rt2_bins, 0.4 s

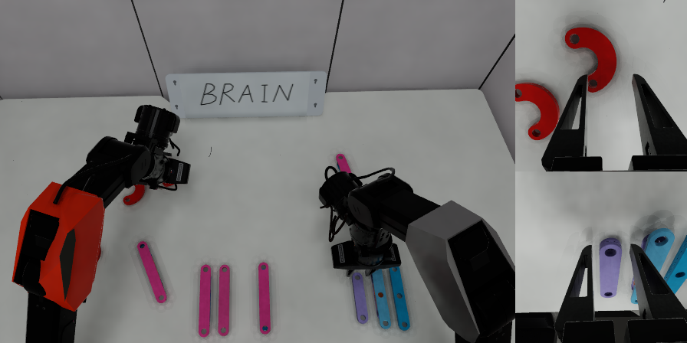R 267 -195 29, -12 0 -99, 1 -100 0, 29. L 482 181 58, 46 -10 -88, -22 -98 0, 36. Camera 40 -4 847, 48 0 -87, -2 -100 -1

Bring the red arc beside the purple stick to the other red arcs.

0 168 122 155 130 96 139 166 140 125 101 128 126 129 166
